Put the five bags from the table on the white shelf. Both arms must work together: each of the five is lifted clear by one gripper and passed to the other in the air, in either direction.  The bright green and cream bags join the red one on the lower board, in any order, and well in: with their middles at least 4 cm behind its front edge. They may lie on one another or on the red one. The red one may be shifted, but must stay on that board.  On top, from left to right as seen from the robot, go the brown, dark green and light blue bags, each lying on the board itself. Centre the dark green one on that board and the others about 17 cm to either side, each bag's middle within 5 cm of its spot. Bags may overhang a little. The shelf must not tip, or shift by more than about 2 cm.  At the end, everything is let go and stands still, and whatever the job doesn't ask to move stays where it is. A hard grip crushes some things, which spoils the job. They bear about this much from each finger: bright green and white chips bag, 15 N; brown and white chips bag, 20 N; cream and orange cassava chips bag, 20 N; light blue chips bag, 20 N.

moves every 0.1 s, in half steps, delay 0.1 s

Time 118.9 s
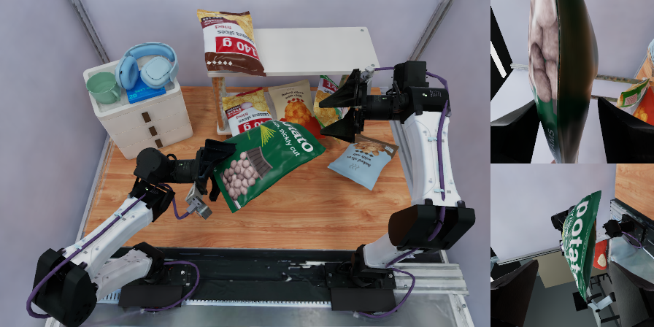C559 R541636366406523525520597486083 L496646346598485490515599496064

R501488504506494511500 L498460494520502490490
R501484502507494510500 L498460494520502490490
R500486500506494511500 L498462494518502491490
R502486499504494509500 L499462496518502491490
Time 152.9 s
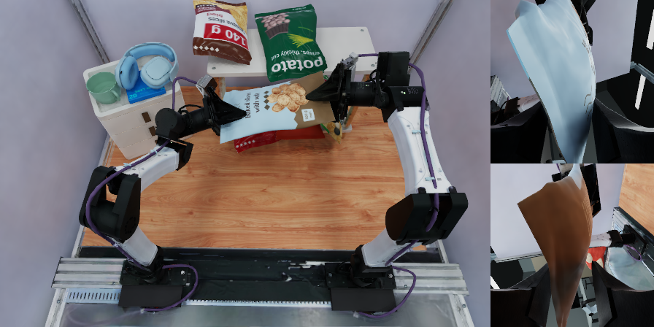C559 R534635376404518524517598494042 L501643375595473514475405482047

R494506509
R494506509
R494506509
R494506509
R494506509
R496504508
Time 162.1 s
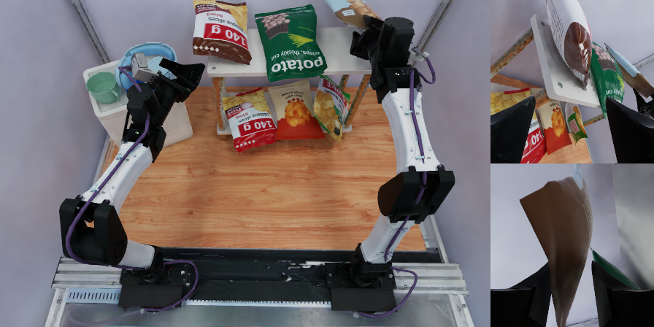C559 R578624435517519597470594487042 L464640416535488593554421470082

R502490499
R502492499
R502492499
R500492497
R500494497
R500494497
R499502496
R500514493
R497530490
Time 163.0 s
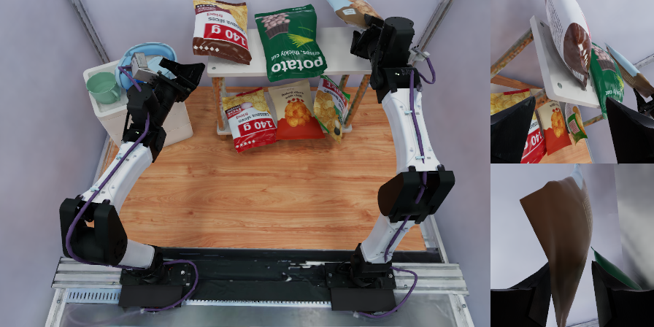C559 R578624435517518597470595488042 L464640416535488593554421470082

R497544482
R495536474503500498500
R493514465510500497500
R492518466506498498500
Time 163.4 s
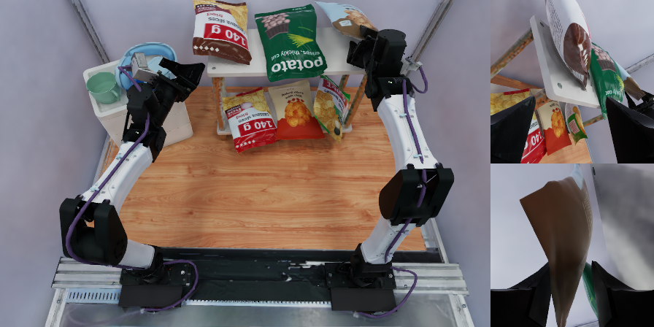C559 R578633436518520596470594486042 L464640416535488593554421470082

R491524472
R493520480
R491516484
R491514484495498496540
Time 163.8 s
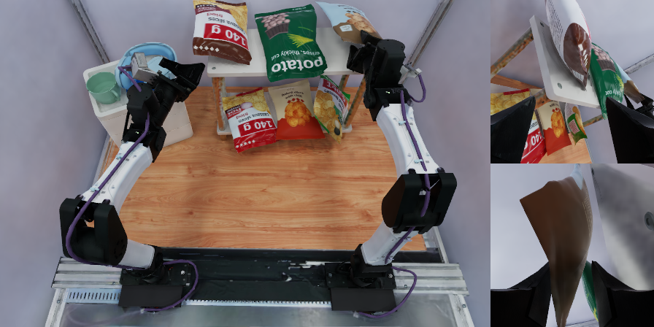C559 R578634433518515597470595491042 L464640416535488593554421470082

R491514484493498498540
R491514484493498498532
R491514484493498498500
R491514484493498498500
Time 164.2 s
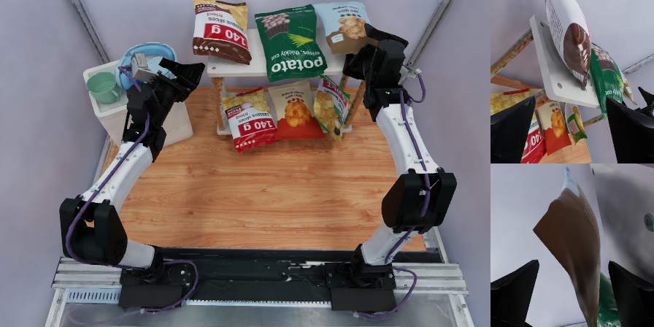C559 R578634433518514597470595492082 L464640416535488593553421470082

R491514484493498498500
R493512485493498498500
R493512485493498498500
R495512486484498499500
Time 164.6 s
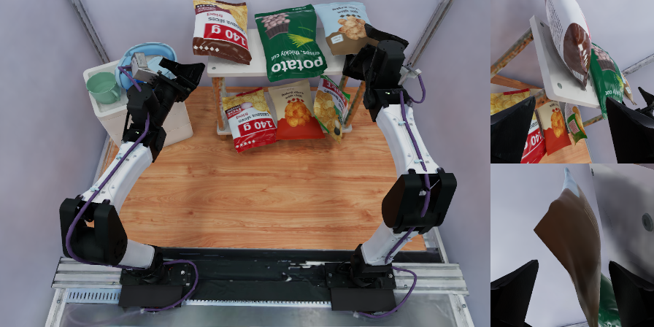C559 R578634433518514597470595492082 L464640416535488593553421470082

R494514489476498501500
R494516492462498504500
R495516496452498506500
R492536493444498510500
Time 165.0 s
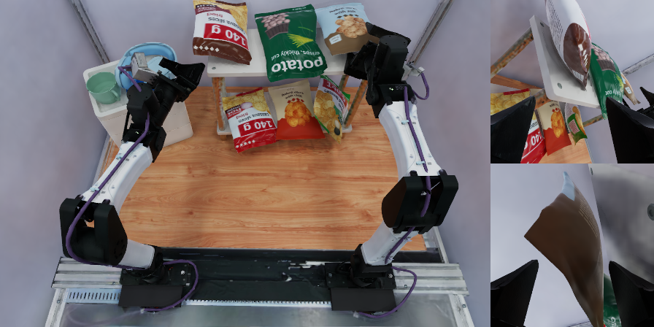C559 R578631432518519596469594487082 L464640416535488593553421470082

R489570483433498511500
R482594453433496511500
R478596429439496509500
R474584407452496506500
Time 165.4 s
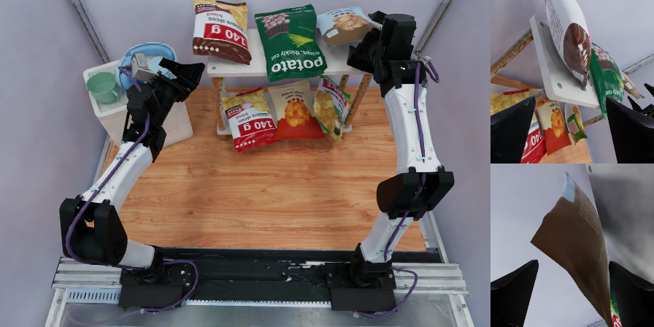C559 R578629431518536591465589472083 L464640416535488593553421470082

R472554391465496504500
R472526398480494503500
R472486401487496503500
R478472409488498501500
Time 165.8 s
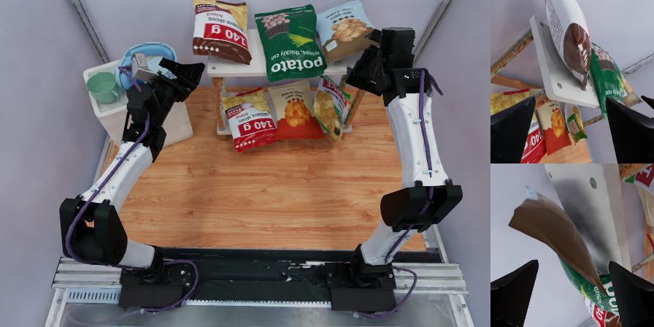C559 R576635420517548586464584460083 L464640416535488593553421470082

R478484416487498500500
R481490419489498499500
R486492423493500498500
R491500432493500498500
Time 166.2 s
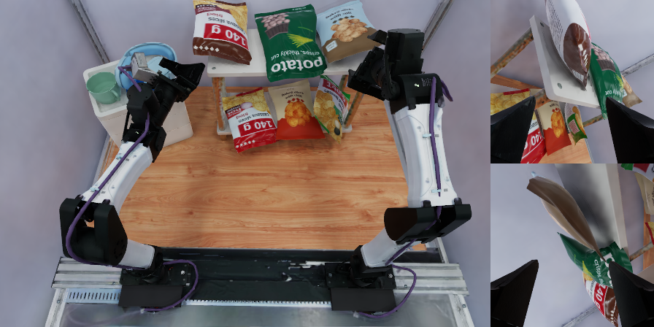C559 R573627408515546588464585462083 L464640416535488593553421470082

R494518452489500499500
R493532465486500498500
R492540473483500498500
R489542473485500497500
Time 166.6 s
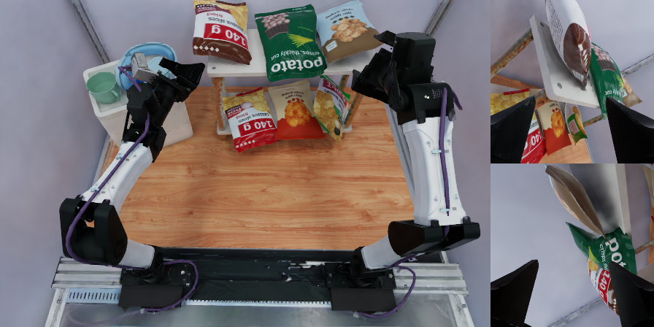C559 R572622402516542589464587466083 L464640416535488593553421470082

R491532469488500497500
R493526468490500497500
R494520469490500497500
R495520474490500497500
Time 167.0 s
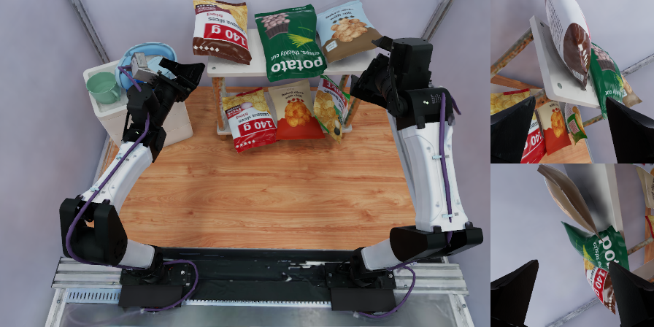C559 R571623399516543589464587465083 L464640416535488593553421470082

R494526482489500499500
R495530486488500497500
R496534488486500498500
R497534490486498498500
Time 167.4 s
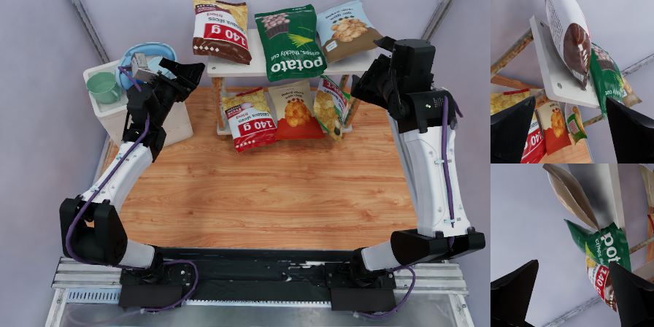C559 R571622397516541590464587467083 L464640416535488593553421470082

R497534490486498498500
R497534490486498498500
R494534489486498498500
R494534489486498498500
R496534491486498498500
R497534490486498498500
R497534490486498498500
R497534490486498498500
R496534491486498498500
R496534491486498498500
R496532491488498497500
R496528491489498499500
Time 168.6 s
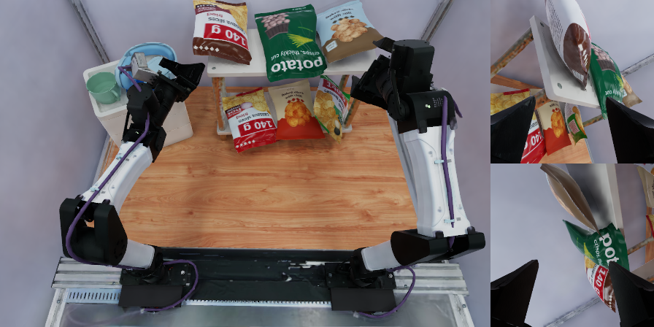C559 R571622397516542589464587466083 L464640416535488593553421470082

R496528491489498499500
R497524490490498497500
R497522490490498497500
R496522491490498497500
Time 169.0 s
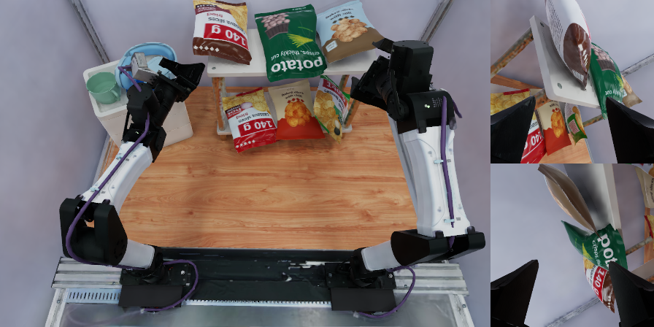C559 R571623397516542589465587465083 L464640416535488593553421470082

R496522491492498499500
R497522492492498499500
R496522491492498499500
R497518492492498499500
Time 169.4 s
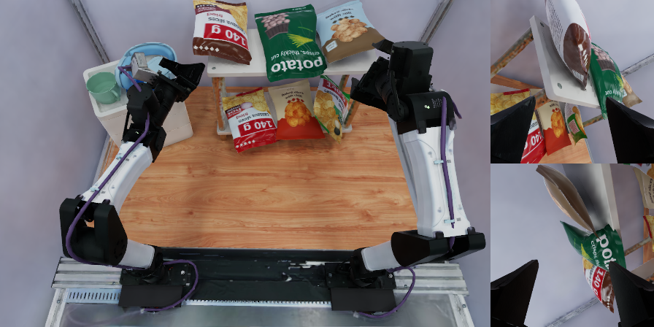C559 R571624397516543589465587465083 L464640416535488593553421470082

R497518492492498499500
R497518492492498499500 L507496510504496499500
R497518492492498499500 L515492519506494498500
R497518492492498499500 L527484535512492496500
R497516492492498499500 L535476546515490496500
R495514494494498499500 L533474556515490496500
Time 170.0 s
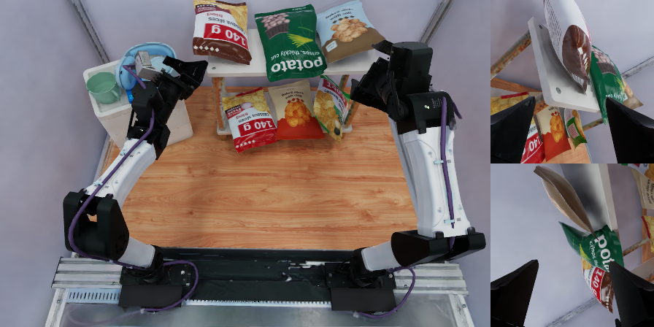C559 R571625397517544588465586464083 L467640419534486593553421469082

R496508495 L525474559512492499500
R496504498 L518476559510492500500
R496504498 L515480559508494501500
R496504498 L516488548507496502500
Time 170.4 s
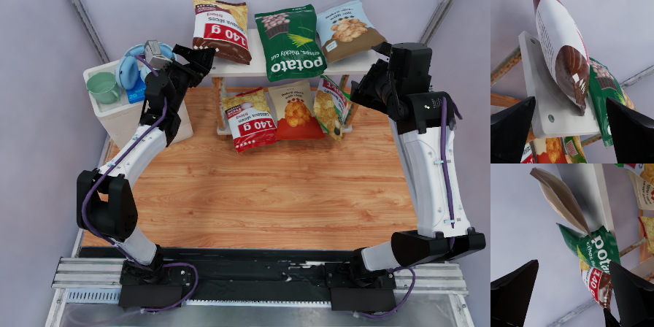C559 R571625396517545588465586462083 L471637429530482593553421468082

R496504498 L516494538
R496504498 L514498532
R496504498 L515496529
R496504498 L514496525
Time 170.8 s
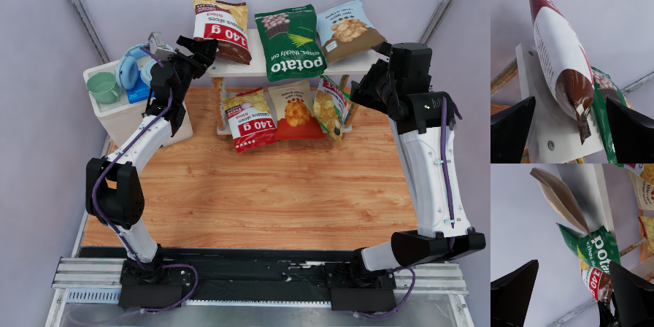C559 R571625396517545588465586462083 L473636436529480594553422467082

R496504498 L514502522
R496504498 L511506511
R496504498 L509506506
R497504500 L507508502
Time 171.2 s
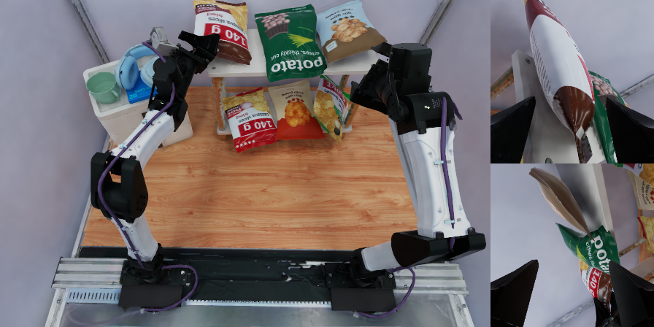C559 R571626396517545588465586462083 L474635439529479593553422466082

L506506501
L506506501498500504494
L506506501498500504494
L506508501498500504488
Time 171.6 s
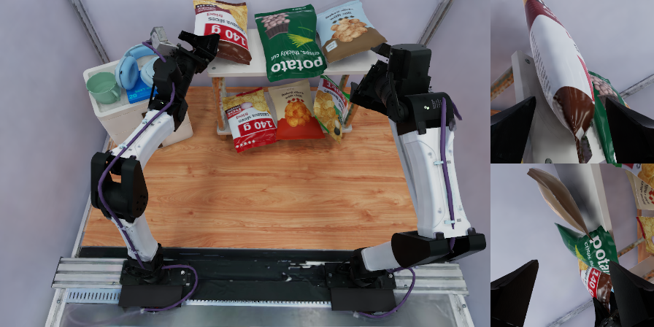C559 R571626396516546587465585462083 L474635439529479593552422466079

L506510501496500505488
L506510501496500505488
L506510501496500505488
L506510501498500504488
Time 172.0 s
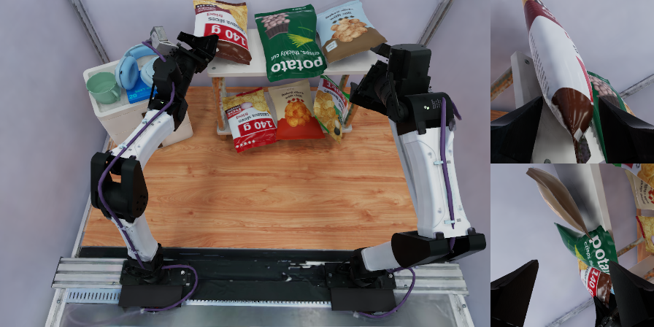C559 R571626396516546587465585462083 L474635439529479593553422466063

L506510501498500504488
L507508500498500504488
L506508501498500504488
L506508501498500504488
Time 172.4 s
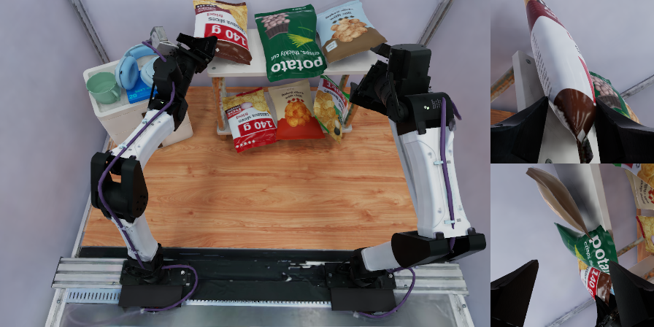C559 R571626396516546587465585462083 L474635440529479594553422467051

L506508501498500504488
L506508501498500504488
L506508501498500504494
L504506499498500504494
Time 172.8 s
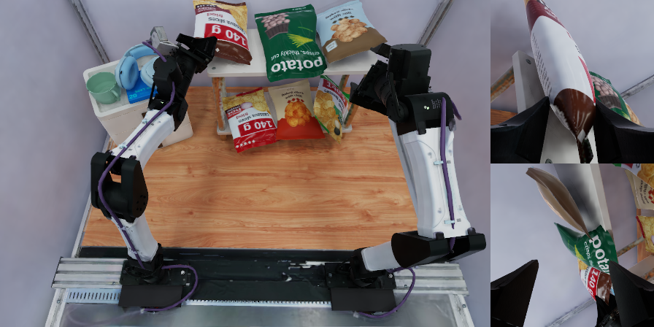C559 R571626396516546587465585462083 L474635440529479594553422467048

L504508499498500504494
L504508499500500503504
L507504492
L511502484
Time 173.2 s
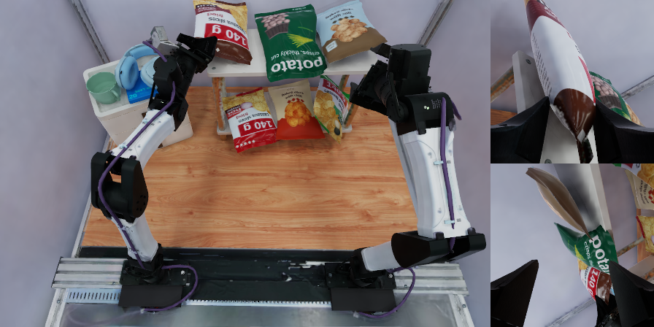C559 R571626396516546587465585462083 L474635440528479594553422467048

L515500471
L520498460
L521500446
L519500440
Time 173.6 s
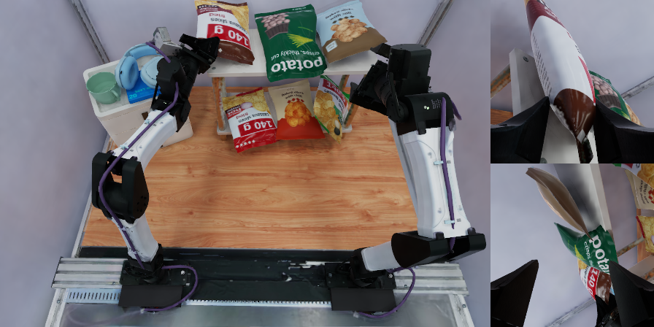C559 R571626396516546587465585462083 L475635439527480594554422467048

L513500447
L510500454500500503500
L507500460
L504500459
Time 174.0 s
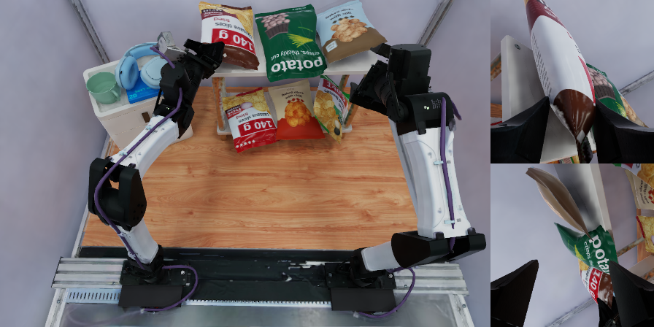C559 R571626396516546587465585462083 L479635433528480594554422468048

L506500458
L502500466
L502500466
L503500465
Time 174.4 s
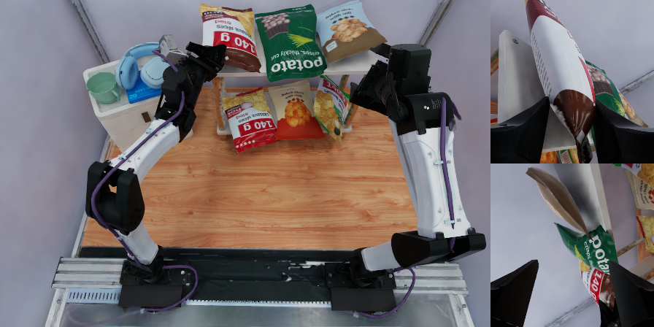C559 R571626396516546587465585462083 L480635431527481594555422468048

L504500462
L503500465
L503500470
L499500476
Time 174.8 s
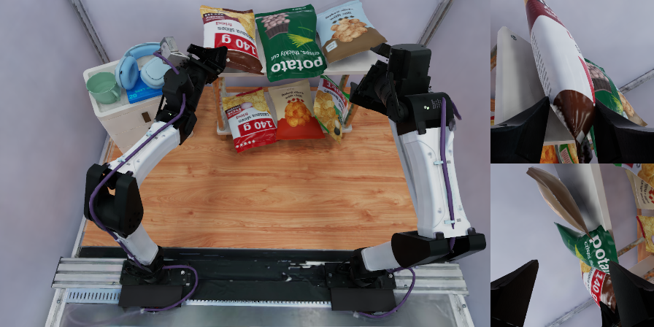C559 R571626396516546587465585462083 L481635429527481594555422469048

L499500478
L497500477
L499500478
L499500478
L499500478
L499500478
L499500478
L500500480
L500500487
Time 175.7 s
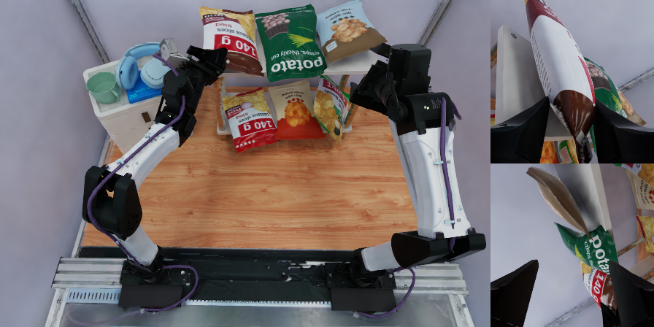C559 R571626396516546587465585462083 L480635427527481594555422469048

L502500493
hold
hold
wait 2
L502500499500500500523
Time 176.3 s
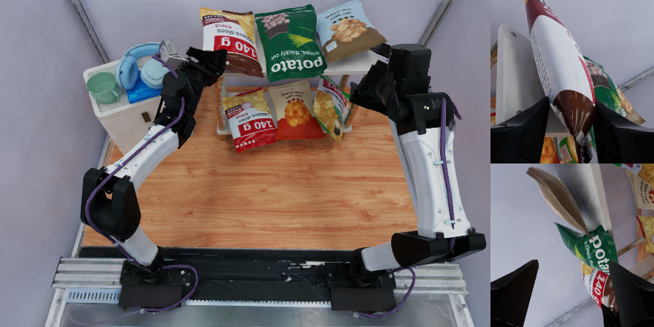C559 R571626396516546587465585462083 L480635426527481594555423468048

L502500499500500500523
L502500499500500500518
hold
hold
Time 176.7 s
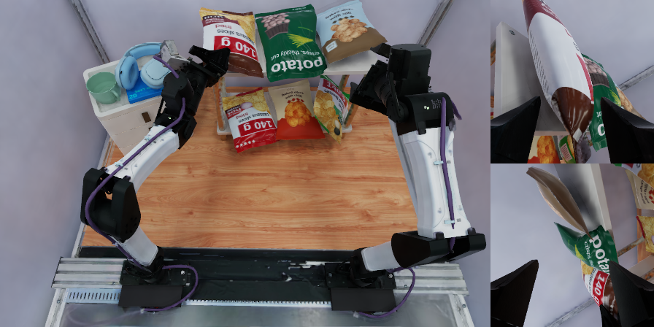C559 R571626396516546587465585462083 L481635425528481594555423468070

L496498501
L496496501
L494496489
L490498477
L484498459
L479494446
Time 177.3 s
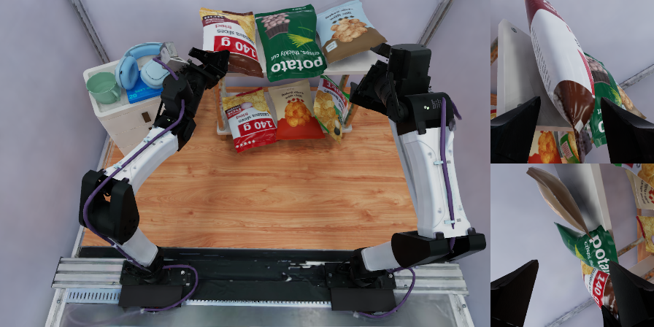C559 R571626396516546587465585462083 L481636424528481594555423468070

L475492431503500498512
L470494422503498498512
L475496434500498497509
L475498441
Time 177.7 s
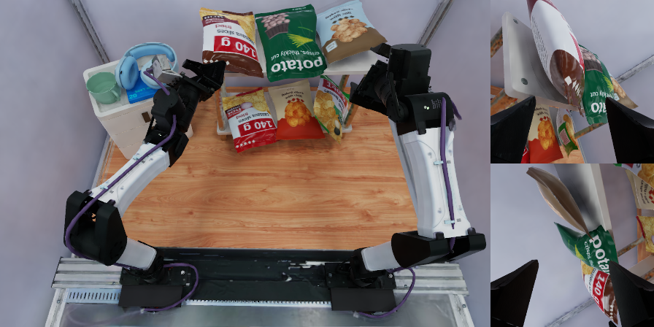C559 R571626396516546587465585462083 L478636413529481594555423467082

L478502454
L480520460493494500500
L483524471491494502500
L487524483491494502500
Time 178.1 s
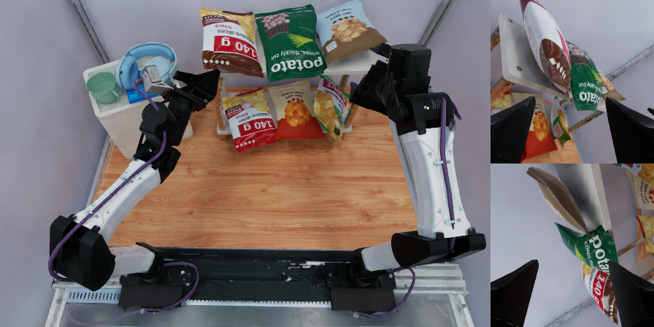C559 R571626396516546587465585462083 L474632401530477593553424464082

L487524490491494502500
L489526496491494502500
L490528497491496502500
L490524497491496502500
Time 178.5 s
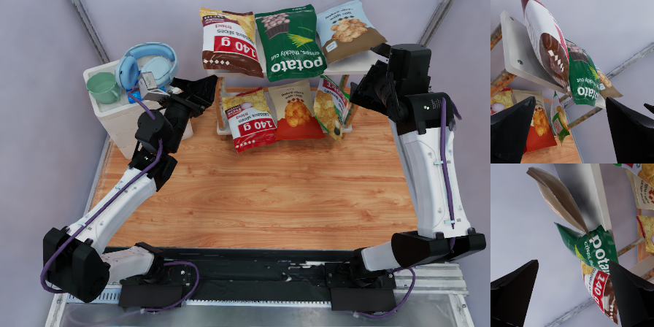C559 R571626396516546587465585462083 L473632397529476593553424464082

L491522494491496502500
L491520494491496502500
L492522496491496502500
L495522504491494502500
